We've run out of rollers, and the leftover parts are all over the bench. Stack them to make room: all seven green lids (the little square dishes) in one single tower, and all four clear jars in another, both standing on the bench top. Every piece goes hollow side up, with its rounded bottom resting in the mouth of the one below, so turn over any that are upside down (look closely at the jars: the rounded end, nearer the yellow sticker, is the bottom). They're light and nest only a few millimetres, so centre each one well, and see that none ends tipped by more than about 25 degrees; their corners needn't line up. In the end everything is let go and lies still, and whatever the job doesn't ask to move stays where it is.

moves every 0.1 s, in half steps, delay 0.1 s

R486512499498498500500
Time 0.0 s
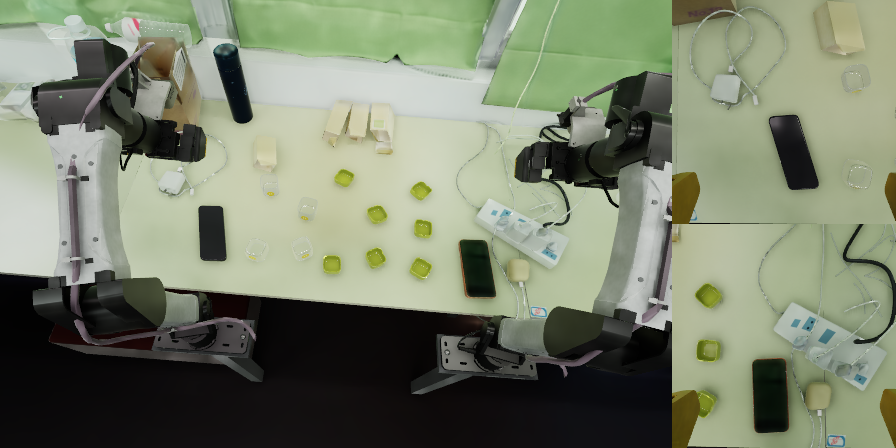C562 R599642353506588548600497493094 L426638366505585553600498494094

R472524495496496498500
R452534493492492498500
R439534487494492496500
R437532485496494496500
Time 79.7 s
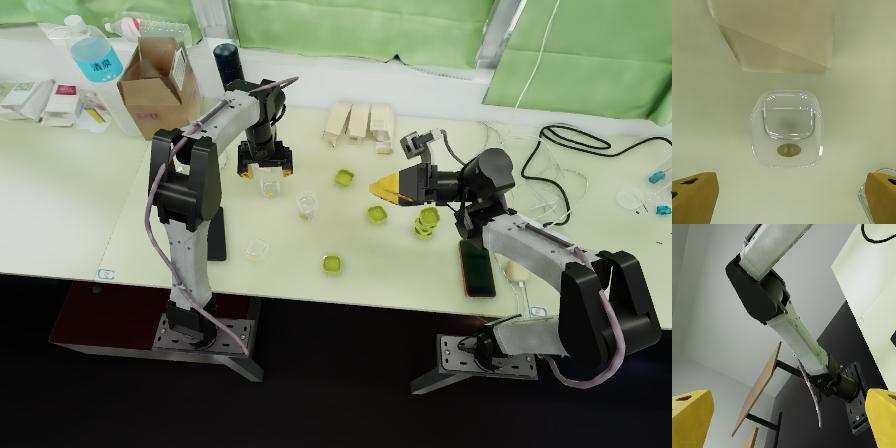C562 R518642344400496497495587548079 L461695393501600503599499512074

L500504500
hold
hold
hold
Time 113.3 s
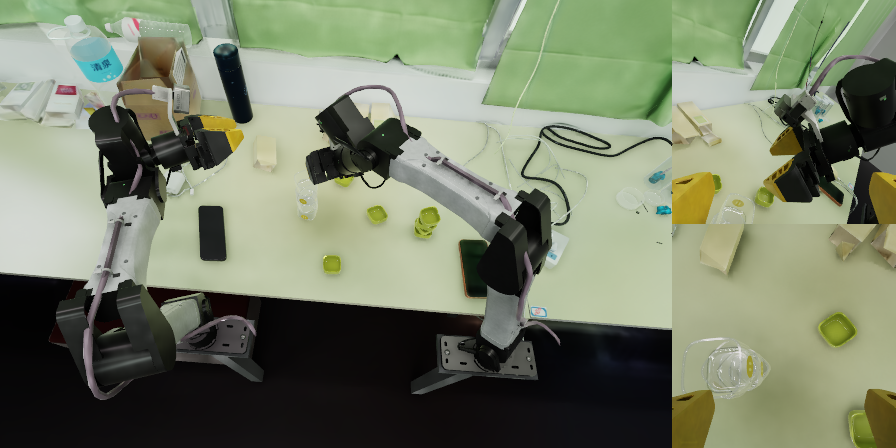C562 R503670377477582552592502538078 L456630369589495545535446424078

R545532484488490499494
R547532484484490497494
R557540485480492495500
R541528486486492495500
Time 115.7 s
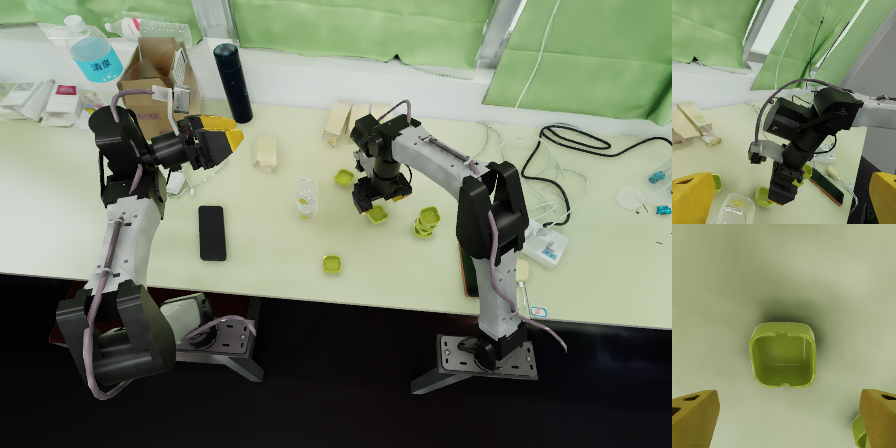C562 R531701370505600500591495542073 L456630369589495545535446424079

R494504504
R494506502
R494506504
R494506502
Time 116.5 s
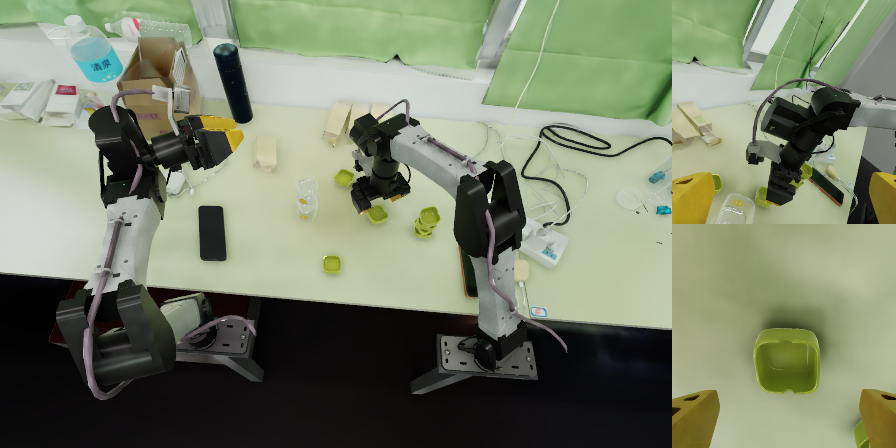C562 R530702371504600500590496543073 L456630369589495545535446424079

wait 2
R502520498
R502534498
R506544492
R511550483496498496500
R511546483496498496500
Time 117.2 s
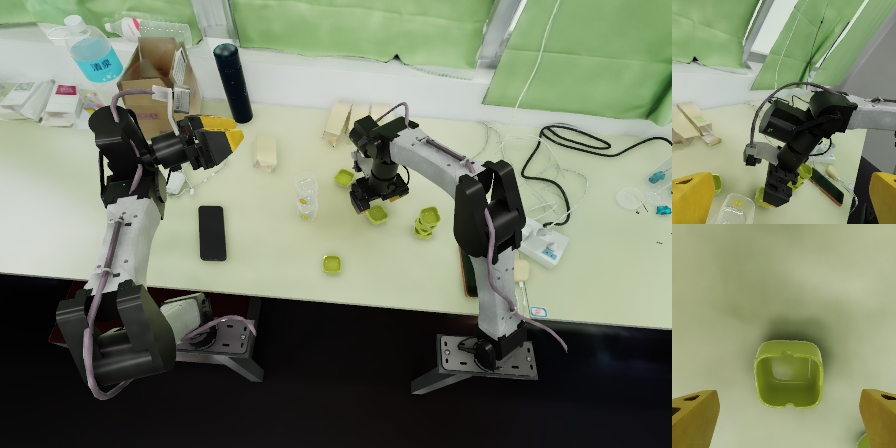C562 R529704372503600501590497543073 L456630369589495545535446424079

R509542485496498496500
R509536485496500496500
R509534485496500496500
R509534485496500496500
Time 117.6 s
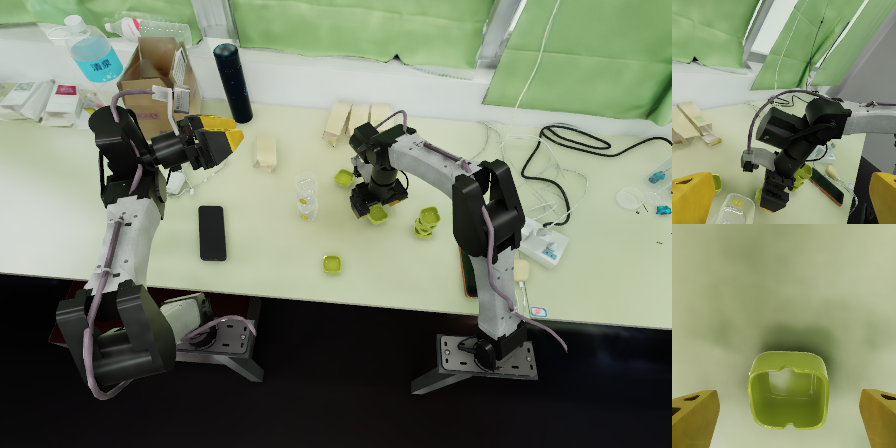C562 R529709371503600501590497543073 L456630369589495545535446424079

R509534485
R509534485496500496500
R509528485496500496500
R509522485496500496500
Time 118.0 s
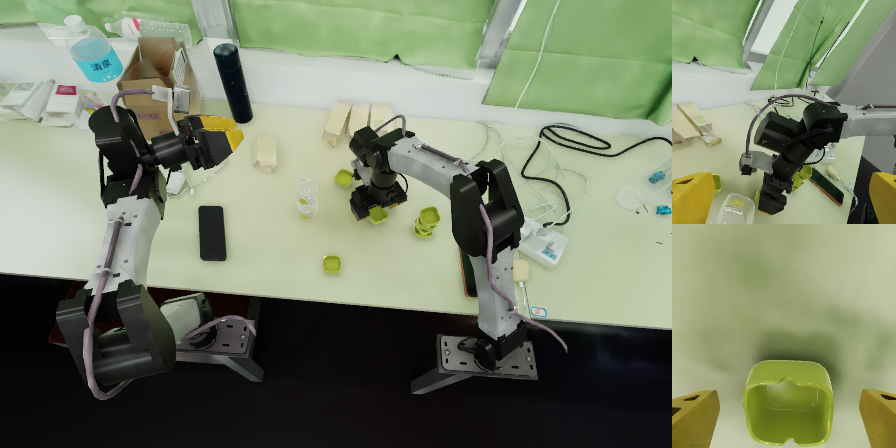C562 R529711371503600501590497543073 L456630369589495545535446424079

R509518487
R509518487
R509518487
R509518487
R507512490
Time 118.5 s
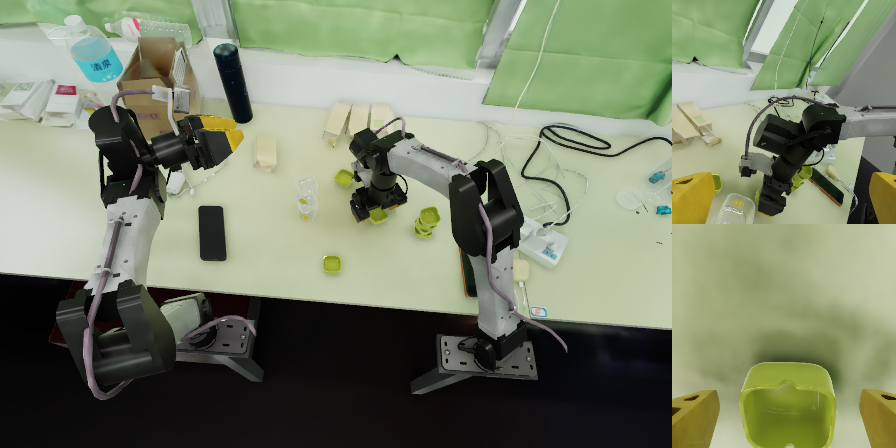C562 R530712370504600500590497544073 L456630369589495545535446424079

R504506496
hold
hold
hold
R500500500500500498463
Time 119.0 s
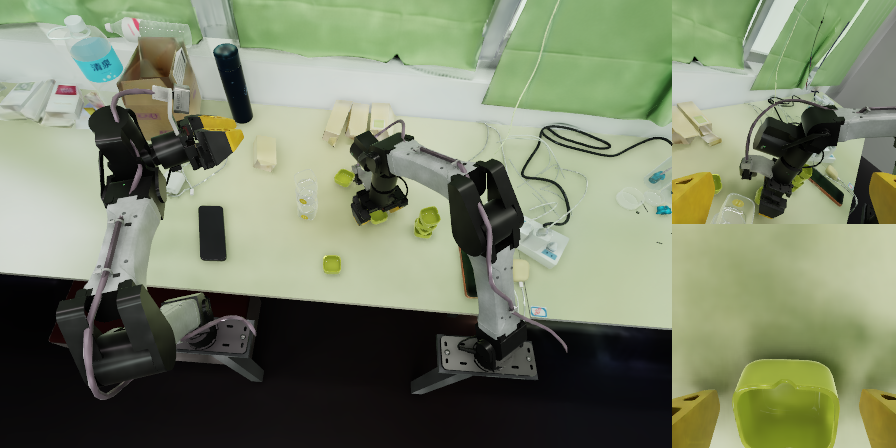C562 R531713370504600499590496544073 L456630369589495545535446424079

R500500500500500500463
R500500500500500500482
R500500500500500500492
R500500500500500500492
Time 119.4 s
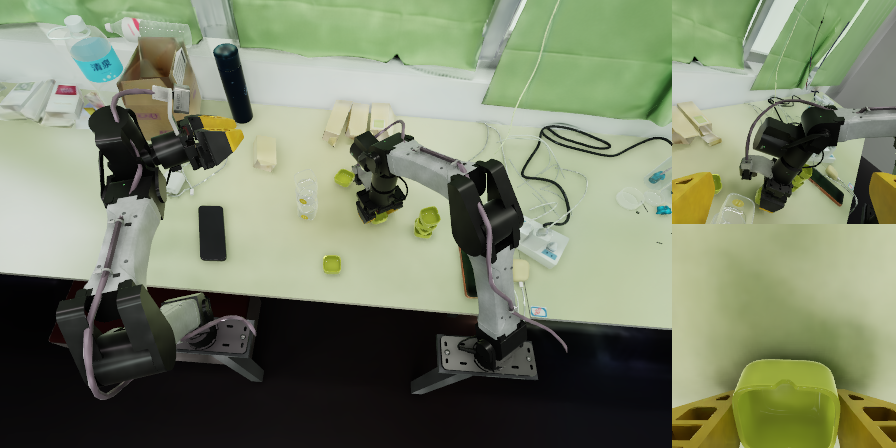C562 R531714369504600499590496544044 L456630369589495545535446424079

R500500500500500500492
R500484500
R500468500
R498442502500494500490
R496416508504488504490
R501386516510476507490
R515364509510466507490
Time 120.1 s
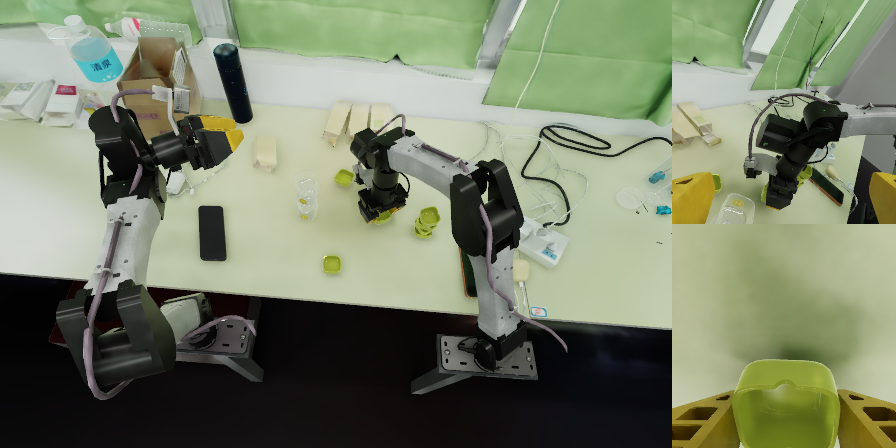C562 R532709367508600494588496547044 L456630369589495545535446424079

R538348504515460511490
R554342501519456515490
R566366495519458513490
R566396491517458511490
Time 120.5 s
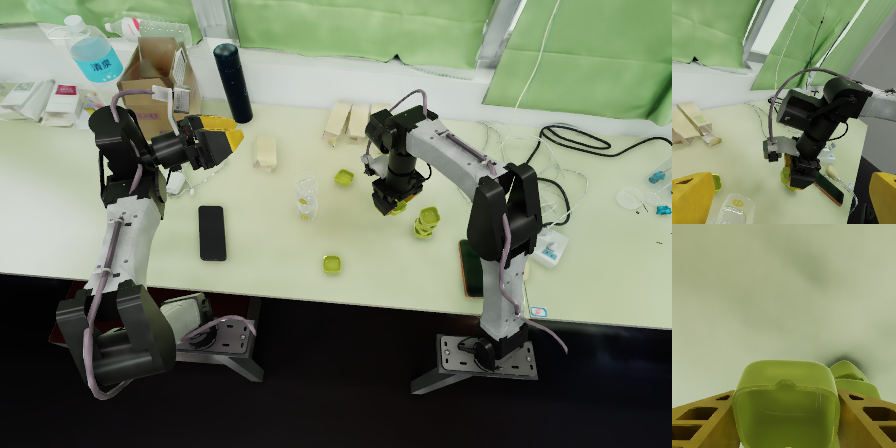C562 R541692365507600494579498561044 L456630369589495545535446424079

R561424483512462507490
R547450478506470504490
R543468478504476502490
R539478478504478502490
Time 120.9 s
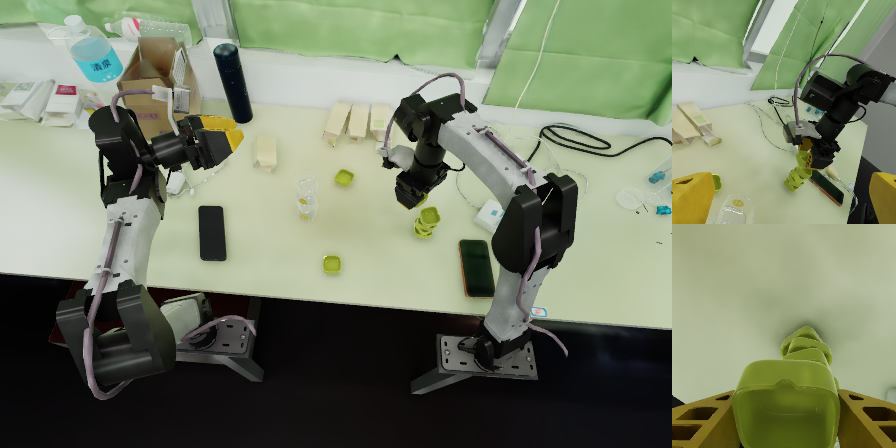C562 R550683364504600499569498572044 L456630369589495545535446424079

R541480480506480502490
R535476482506484504490
R527474489508486504490
R520474493510488503490
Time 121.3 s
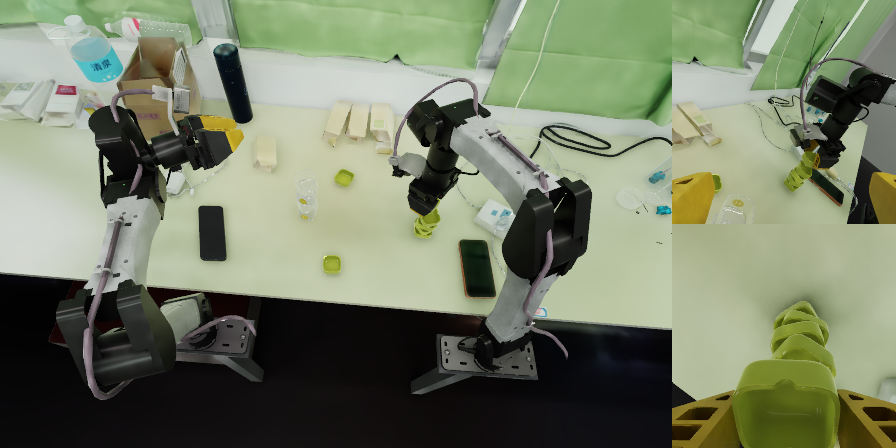C562 R557684361505600496563500578044 L456630369589495545535446424079

R512482495510490503490
R508486496510492503490
R508490496508494504490
R508492496508496504490
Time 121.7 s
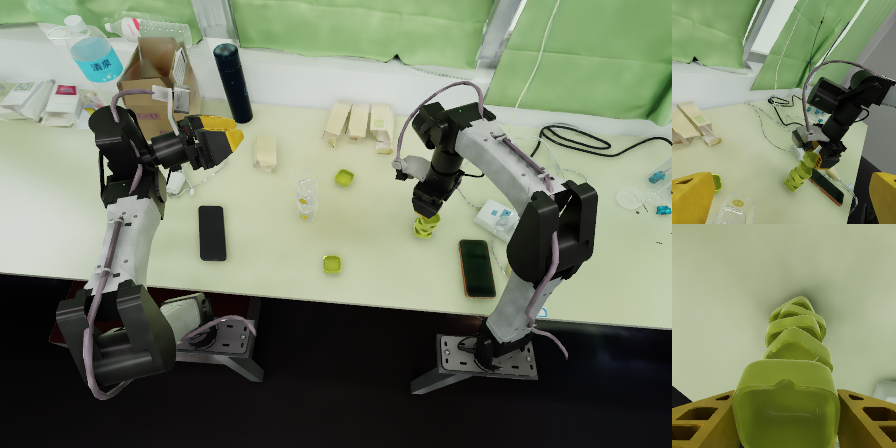C562 R558685360505600497560500580044 L456630369589495545535446424079

R506486498508496504490
R504480498508498504490
R502476498508498504490
R502474498508500504490
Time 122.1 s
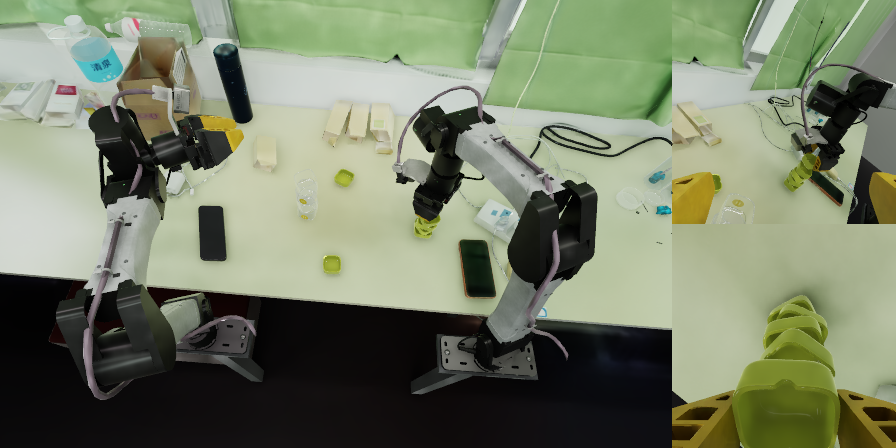C562 R559687360505600496558500581044 L456630369589495545535446424079

R502474498508500504490
R502474498508500504490
R502478498508500502490
R502488498
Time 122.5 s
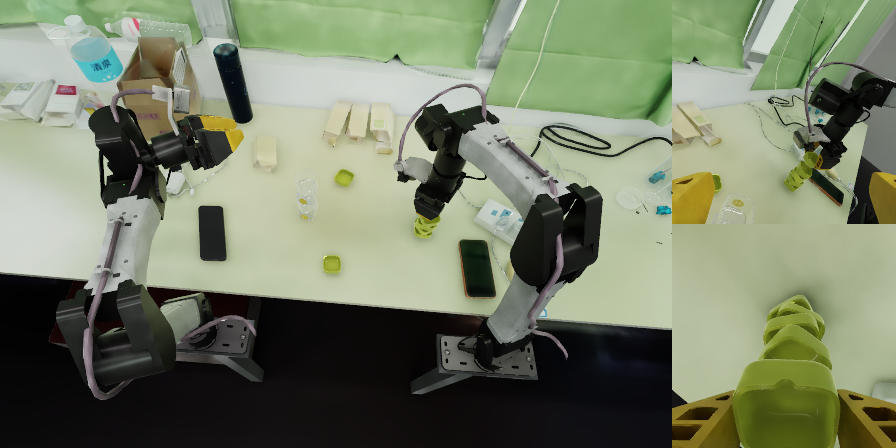C562 R559685360503600499558499581044 L456630369589495545535446424079

hold
hold
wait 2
R502514500
R504522500
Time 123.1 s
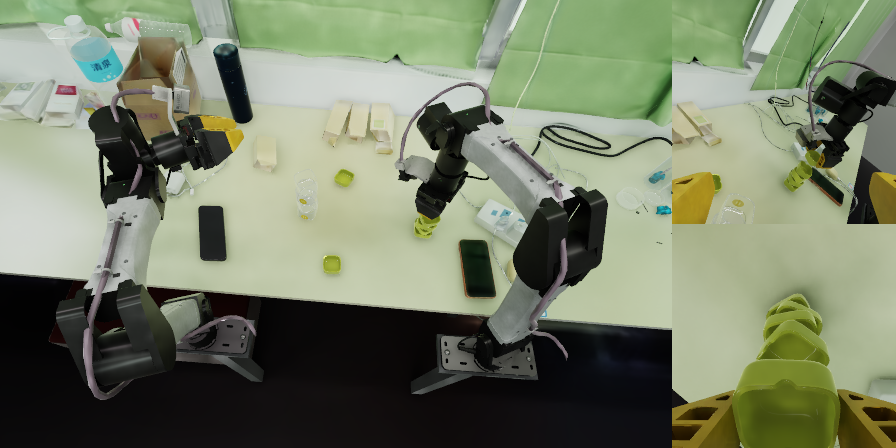C562 R559684360503600501558497581044 L456630369589495545535446424079

R506522500
R506516500
R506514502
R504514502
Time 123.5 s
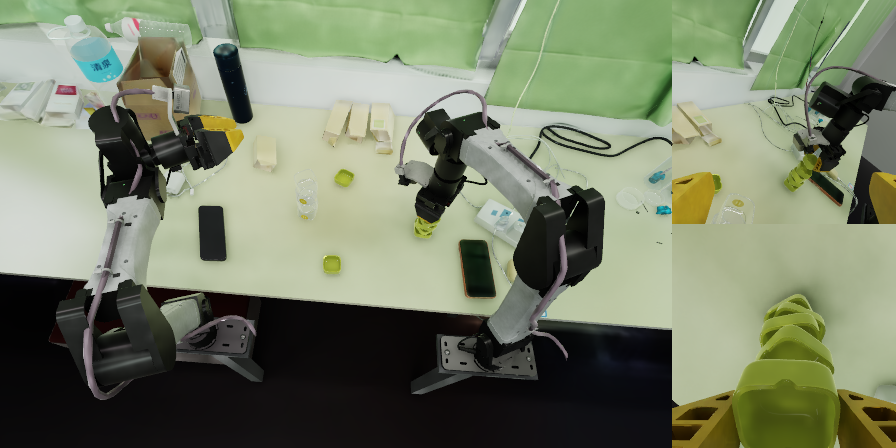C562 R560688360504600500558498581044 L456630369589495545535446424079

R504512502
R502512502
R502512502
R502508502
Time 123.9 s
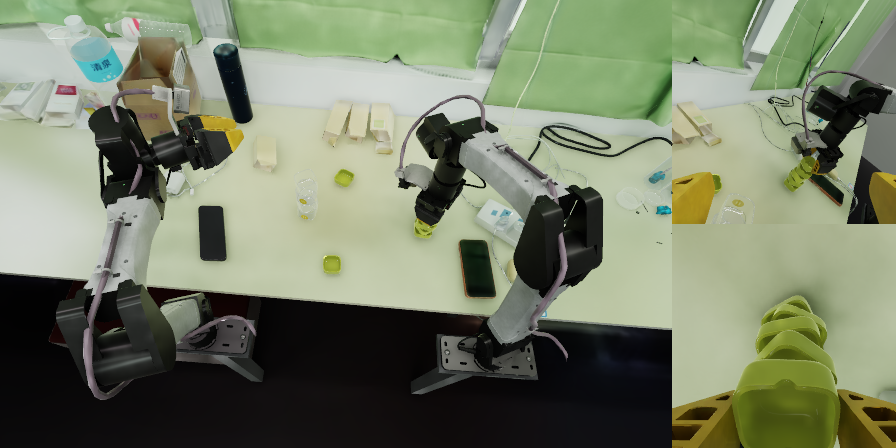C562 R560691360504600500558498581044 L456630369589495545535446424079

hold
hold
hold
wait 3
R500498500500500502535
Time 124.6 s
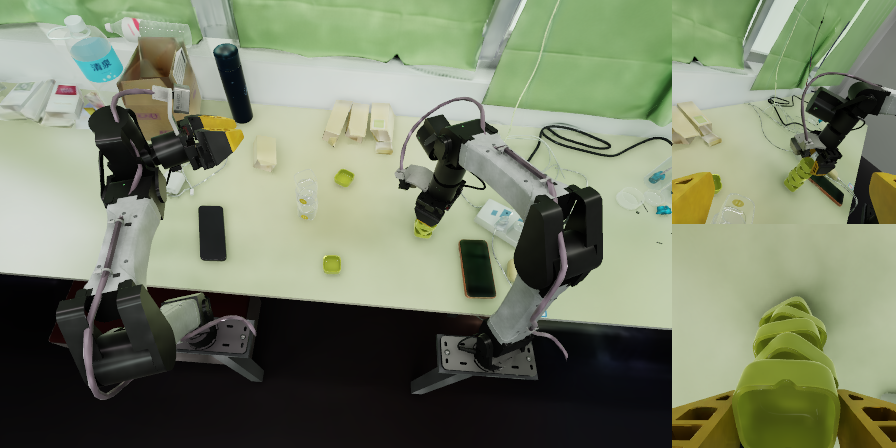C562 R561692360504600500558498581044 L456630369589495545535446424079

R500498500500500500535
R498500500500500500521
hold
hold
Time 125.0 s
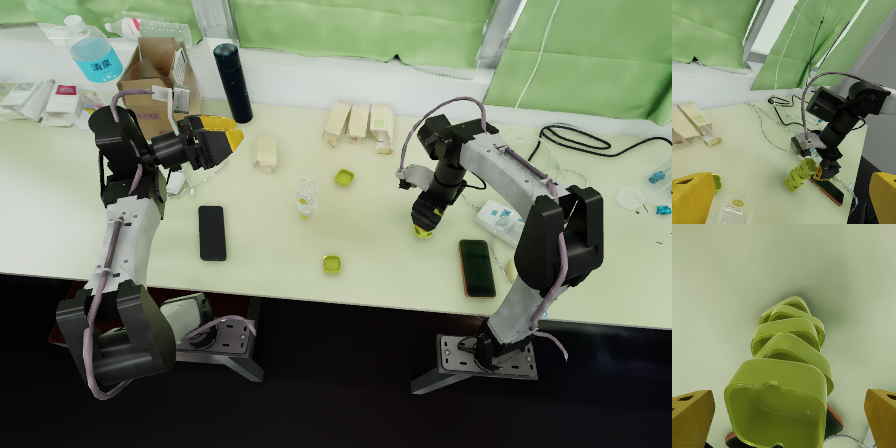C562 R561691360504600501558497581078 L456630369589495545535446424079

hold
R498482498
R498466500
R496440504
R493420514506500504500
R470418508508492506500
R450424495508482508500
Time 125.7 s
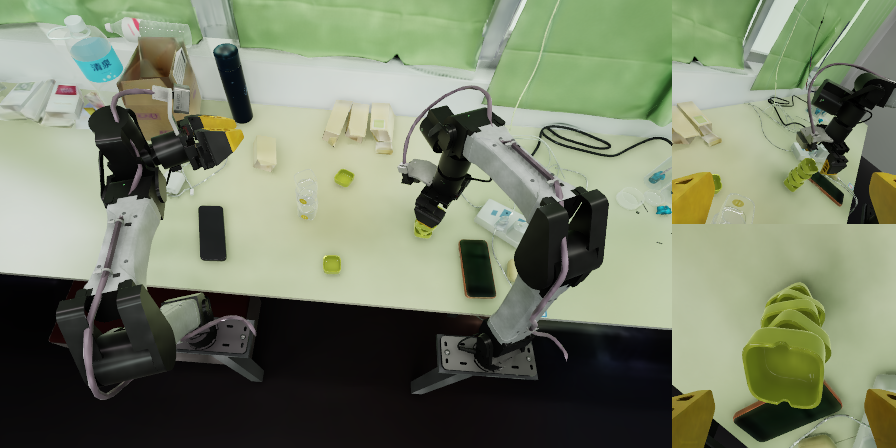C562 R561684359504600499558499581078 L456630369589495545535446424079

R427452482507476510500
R413476475507474512500
R408492469505474512500
R433496474503482510500
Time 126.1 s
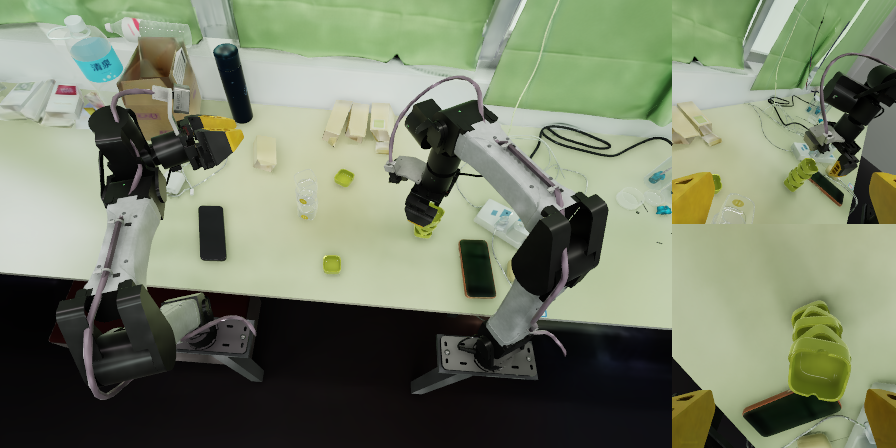C562 R552678356502600501548498588078 L456630369589495545535446424079

R434506471501484510500
R432518468500484508500
R418526458498480508500
R438520463496486506500
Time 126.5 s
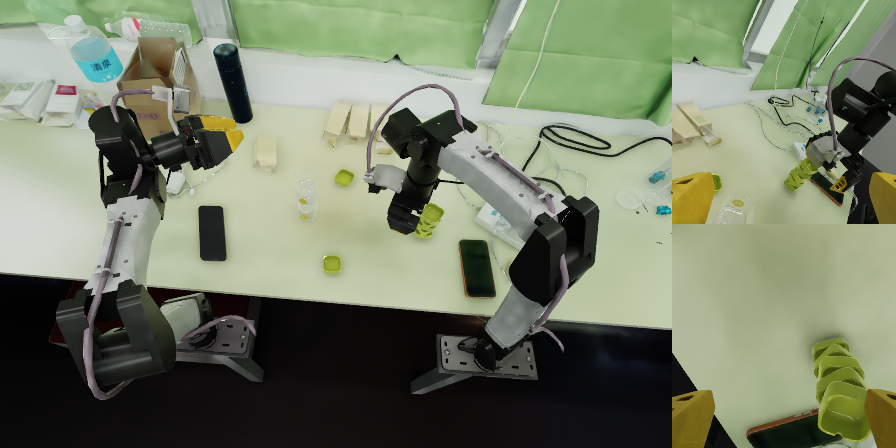C562 R541679353498600505537496593078 L456630369589495545535446424079

R440524465496486506493
R434532467496484506493
R422538458496480506500
R440534465492486504500
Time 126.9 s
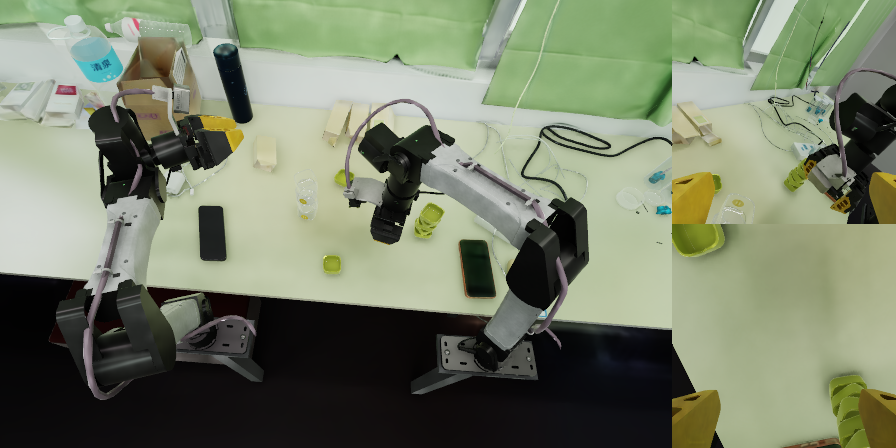C562 R531682349493600507526495596072 L456630369589495545535446424079

R444544465490486503500
R438554465492484502500
R426566458492480500500
R444556461490484499500
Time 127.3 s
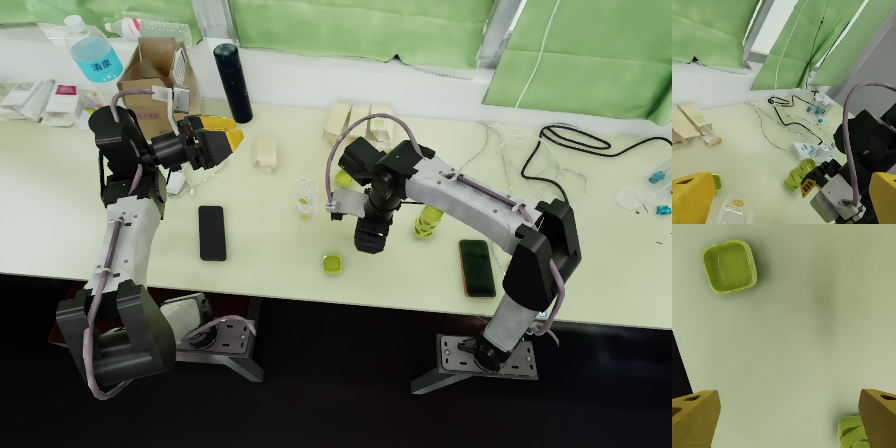C562 R521686345488599508516494599072 L456630369589495545535446424079

R452556466490486499500
R456554472492488498500
R456558470492486498500
R462556468490486497500
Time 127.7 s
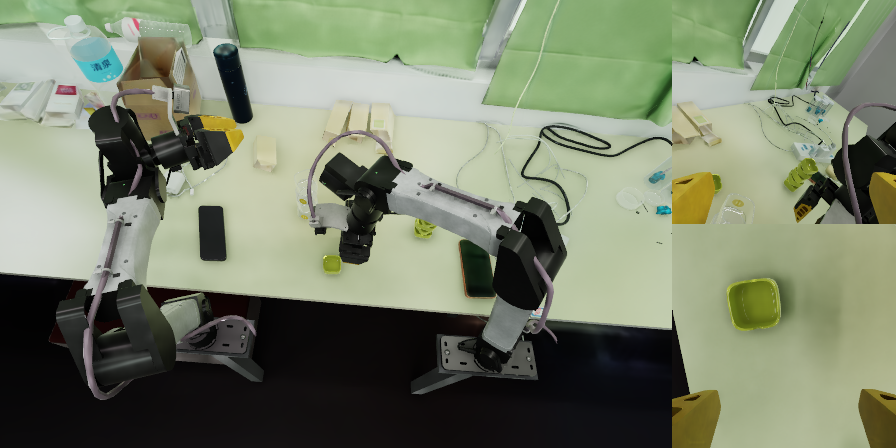C562 R513691342485599508508494599072 L456630369589495545535446424079

R470550472490488497500
R477542477492490496500
R481540481492492496500
R485542483492492496500
